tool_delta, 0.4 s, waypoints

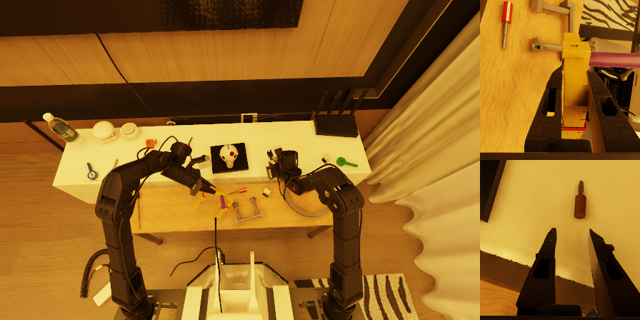R 142 913 445, -21 68 70, 94 -5 33, 25. L -104 822 290, 78 59 -21, 19 -55 -81, 18. Camera 982, 0 89 45, 100 0 0

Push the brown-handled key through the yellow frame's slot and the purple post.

R488513561498499509501 L500500500500500500482
